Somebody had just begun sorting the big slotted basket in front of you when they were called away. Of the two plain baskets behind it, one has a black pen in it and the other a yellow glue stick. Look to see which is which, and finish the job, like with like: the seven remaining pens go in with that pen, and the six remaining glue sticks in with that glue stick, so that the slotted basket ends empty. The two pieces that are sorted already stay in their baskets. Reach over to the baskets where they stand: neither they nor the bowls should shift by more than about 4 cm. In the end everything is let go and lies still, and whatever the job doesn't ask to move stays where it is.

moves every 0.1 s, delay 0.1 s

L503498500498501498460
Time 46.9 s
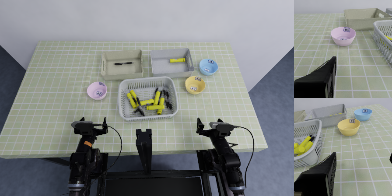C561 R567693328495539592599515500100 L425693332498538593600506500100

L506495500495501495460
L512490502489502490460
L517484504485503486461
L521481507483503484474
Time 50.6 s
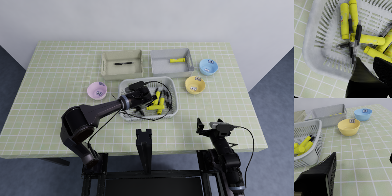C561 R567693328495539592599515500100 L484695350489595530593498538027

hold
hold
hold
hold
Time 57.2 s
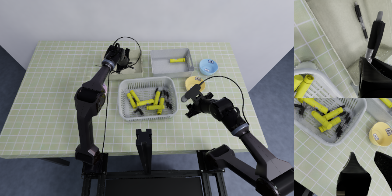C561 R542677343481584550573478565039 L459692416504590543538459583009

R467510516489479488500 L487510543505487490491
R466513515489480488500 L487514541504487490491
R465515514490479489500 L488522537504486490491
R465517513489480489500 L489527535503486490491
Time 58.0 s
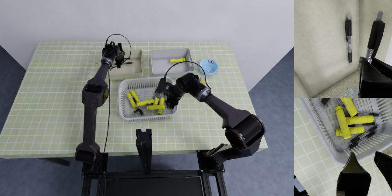C561 R520687354487597520533485593039 L452705439507585552504448585009

R484512502495490496500 L500518513504494494491
R485512502495491496500 L500517512504494494491
R488509501496492497500 L500518508503495495491
R491507499496494497500 L500520505501496497491
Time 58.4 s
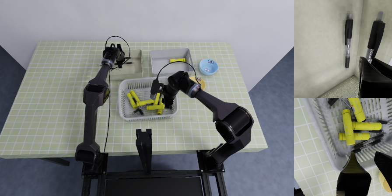C561 R515691355490598515522488597039 L452709443508583555495445583009

R492506499496495497500 L500518504501497498491
R492506499497495498500 L500517504501498498491
R493506499497495498500 L500517503501498498491
R495505498497496498500 L500515503
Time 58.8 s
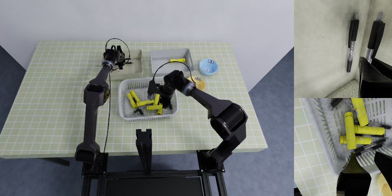C561 R512694356491599512517490598039 L452712444509582556492444583009

R495504499497496498500 L501515503
R495504498497496498500 L500514503
R496503498498497499500 L500512502
R498502498 L500509502
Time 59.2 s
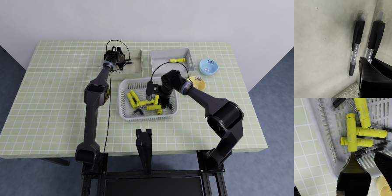C561 R511695356493599510514491599039 L452715444509582556491445583009

R499500498 L501506502
L500507501
L500507501
L500507501
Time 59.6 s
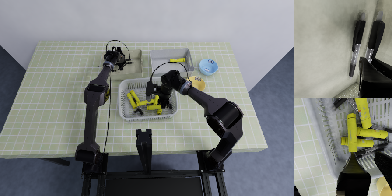C561 R511695356493599509513492599039 L452715444509582556491444582009

L500506501
L500505500
L500503500
hold
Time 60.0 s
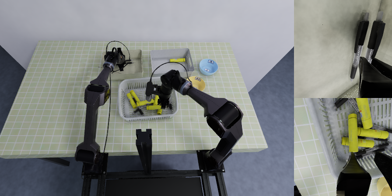C561 R511695356493599509512492599039 L452717444509582557490444582009

hold
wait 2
R499505500499500499500 L500499500500500500514
R499510500498500498500 L500499500500500500513
R499521499497501496500 L500499500500500500510
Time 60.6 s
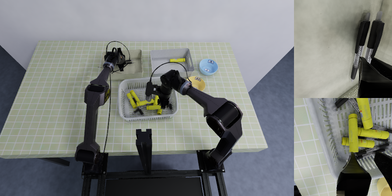C561 R510696356493599508512493599039 L452717444509582557490444582016

R499529499496501495500
R500532499496502495500 L500493500
R501532499496502495500 L500487500
R502529501498502497500 L500476500502506504500
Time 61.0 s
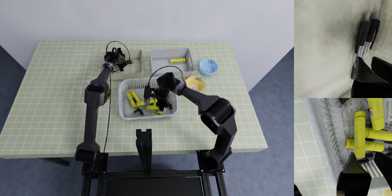C561 R510704354498600502512499599039 L452717444509582557490444582021

R502526501 L500468500503512509500
R502522501 L500463498503517513500
R502518501 L500459497503519515500
R502513501 L499461491501520516500
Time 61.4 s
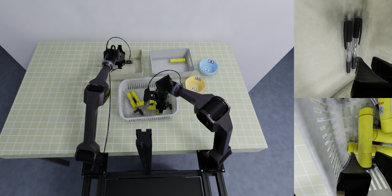C561 R510712354500600500512500599039 L452710445509581557505442581021

R502510501 L498463487499521516500
R502507500 L496469480496521516500
R502505500 L495473476495521515500
R503504500501501499475 L495479473494521514500
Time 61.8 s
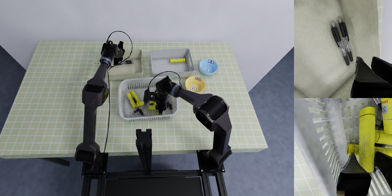C561 R510714355500600500512500599039 L451700441508584554532446578021

R503503500501501499475 L495485471492521514500
R503502500501501499487 L495492469490520514500
R503502500501501499490 L495495467489520513500
R502498500501500499490 L494496466490521513500
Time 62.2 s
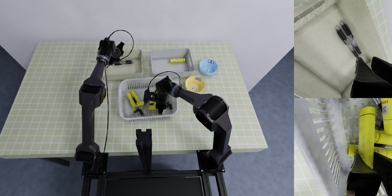C561 R510714354500600500513500599024 L449696433507588546556458572021

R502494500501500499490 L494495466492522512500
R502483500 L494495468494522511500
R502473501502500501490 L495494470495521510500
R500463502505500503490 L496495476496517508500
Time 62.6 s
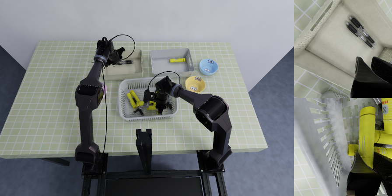C561 R510712354500600500513500599024 L447695423506593537576472559021

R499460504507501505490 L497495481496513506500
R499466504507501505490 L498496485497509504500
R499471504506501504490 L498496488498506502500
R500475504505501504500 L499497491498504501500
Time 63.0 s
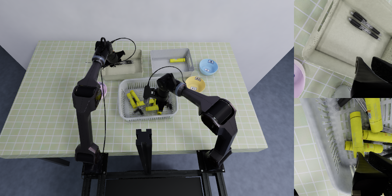C561 R508702355495600505512495599015 L446694418505594534585478549021

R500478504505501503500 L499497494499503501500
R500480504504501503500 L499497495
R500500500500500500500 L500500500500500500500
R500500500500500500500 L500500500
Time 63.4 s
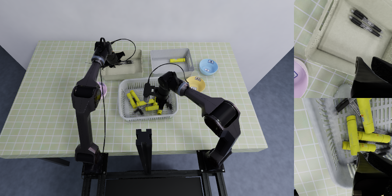C561 R508697355492599509512492599014 L446694417505594533586479547021

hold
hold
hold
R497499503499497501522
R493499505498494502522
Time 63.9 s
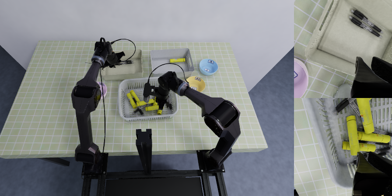C561 R508698356492599509512492599019 L446694417505594533586479547021

R484499512497488506511
R478499516496483508500
R475501519496480511500
R475502518497480512500
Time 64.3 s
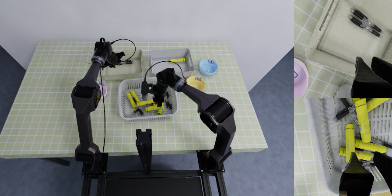C561 R502698359485599504499496600035 L446695417505594533586479547021

R483502512498486509500
R486503510499488508500
R488505508499489507500
R488506508499489507500
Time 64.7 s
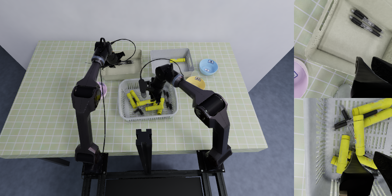C561 R496700363475597499483497598035 L446695417505594533586479547021

R492504506499493505500
R494504505499495504500
R496504504499496503500
R496505504499497502500
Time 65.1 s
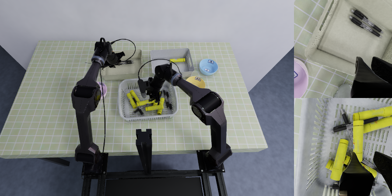C561 R494702365471596495475498597035 L446695417505594533586479547021

R496505504499497502500
R497505504
R498504503
R499502503
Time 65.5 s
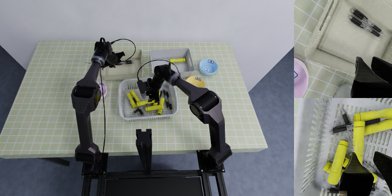C561 R493705365470595493472499596035 L446694417505594533586479547021

R499500503
R499499503
R500499503
R500499503
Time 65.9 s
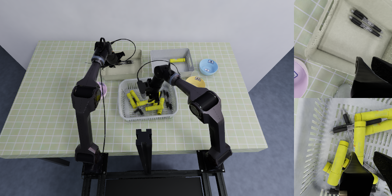C561 R493705365470595492471499596035 L446694417505594533586479547021

R500499502
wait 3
R498504500
R496509500
R494518500
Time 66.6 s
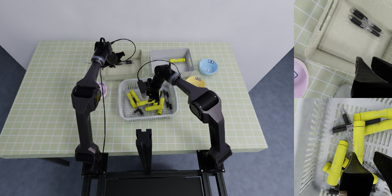C561 R493705365469595492472499596035 L446694417505594533586479547021

R492525499
R491528496
R492527494
R494522494
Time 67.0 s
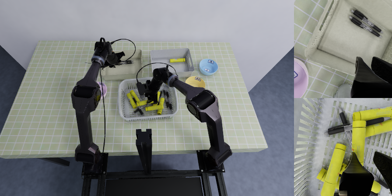C561 R490712366469595493472498596035 L446694417505594533586479547021

R495518494
R497514495
R498511495
R499507495
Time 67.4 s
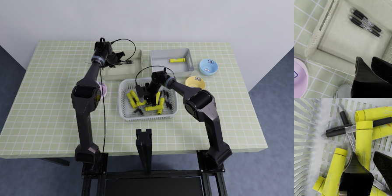C561 R489717366469595493472498596035 L446694417505594533586479547021

R499505495
R499504495500499499479
R500503495500499499479
R500503495500499499489
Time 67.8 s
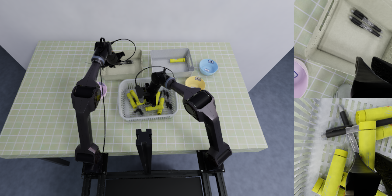C561 R489717366469595493472498596024 L446694417505594533586479547021

R501502496500499499491
R501498497500499500491
R501494497499500500491
R501484497500500499490
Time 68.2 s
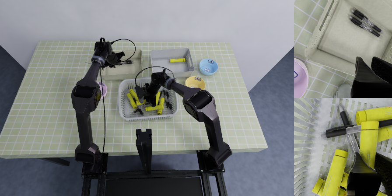C561 R489717366469595493472497596023 L446694417505594533586479547021

R501473497
R501461499504501498490
R501453502509501497490
R501451504511502496490
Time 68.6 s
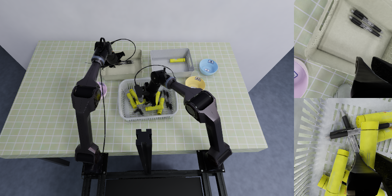C561 R488712365470595494472497596023 L446694417505594533586479547021

R502452504511502496490
R502462503509502497490
R503470502507502498490
R503480502504501499490
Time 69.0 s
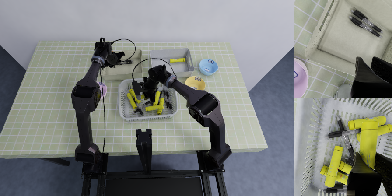C561 R488700365473596504472488595023 L446694417505594533586479547021

R502487502503501499490
R501489502
R501490502
R501490503
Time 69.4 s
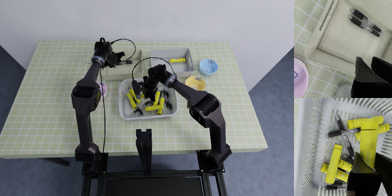C561 R488698365475597506472487595023 L446694417505594533586479547021

R501490503
R501491502
R501494501
R501497500
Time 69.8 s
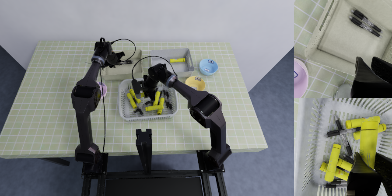C561 R488696366475596507473485595023 L446694417505594533586479547021

hold
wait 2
R503501506499503500490
R506500511499507500490
R512500522499514500490
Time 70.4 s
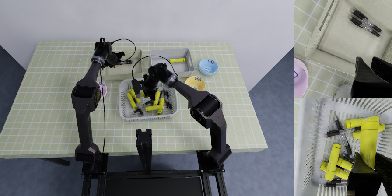C561 R489695366474596508474485595023 L446694417505594533586479547021

R518503531498520500490
R521505537497524501490
R523506539497525501490
R523506539497525501490 L503500495499500501506
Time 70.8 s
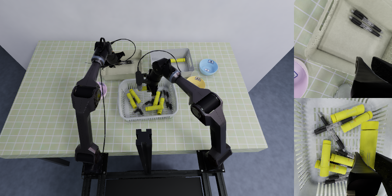C561 R494694375476596512495486599023 L446694417505594533586479547021

R522506538498525502490 L506500490499500501506
R522506537498525503490 L513501480498500502500
R522506538499525504490 L520500472498500503500
R522505539499525504490 L524500467498501505500
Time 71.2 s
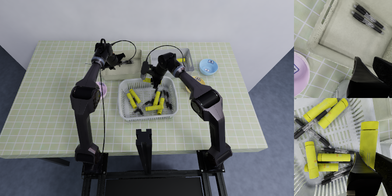C561 R501694387477596517522488597023 L447695412505595531585480548026

R521505540499525504490 L524500466499501505500
R521504541500525505490 L523500466499500505500
R521505540500524505490 L522501467498500505500
R522505539500524506490 L522500467498500505500
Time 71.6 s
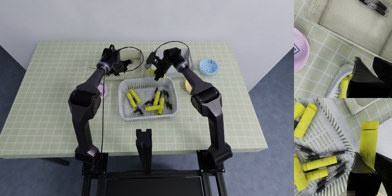C561 R507694399478595523549490587023 L455694401501596529586485548026

R522505538501524506490 L522501466498500505500
R522505538501524507490 L521501465498500505500
R522505540502524507490 L521501465498500506500
R521506541502524508490 L521501465497500506500
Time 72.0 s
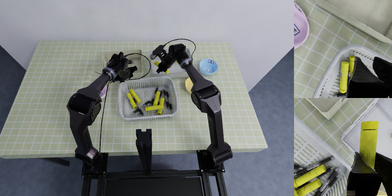C561 R514695411480593529570493571023 L462694389497596527587489548026

R521508541503524508490 L520501463497499506500
R519517538502524508490 L519502462496499506500
R517524536502524508490 L519502462496499506500
R512533529501524508490 L519502462497499506500
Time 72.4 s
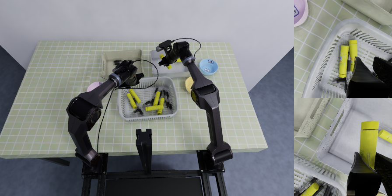C561 R521697422481591536587499549023 L470694378493596525587493548026

R508539523500524509490 L518502462497500506500
R504540516498522507490 L518504462498500506500
R503541511495520506490 L517505463499500506500
R502536507495515503490 L517508464499499505500
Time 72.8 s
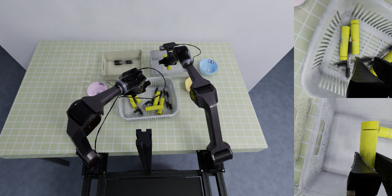C561 R523708428484591539597506525023 L478695366490597523588498548026

R500528505497510502490 L514510468499499505500
R499517505499506501490 L509509476499499505500
R498510505 L505511482498499505500
R499507505 L503513486497499506500
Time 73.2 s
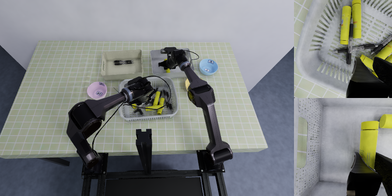C561 R524716429487592536599509513023 L484697356488597523588500548026

R499507504 L502514487497500507500
R499507504 L500514489497500507500
R499506504 L498514492497500506500
R499506503 L496514494497500506500
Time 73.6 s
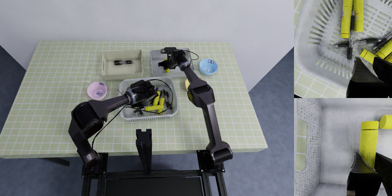C561 R524717429487592536599509512023 L486700353486597521587502549026

R499506503 L496514495497500506500
R499505503 L497514495498500505500
R499504503 L497512496498500505500
R500502502 L498511497499500504500
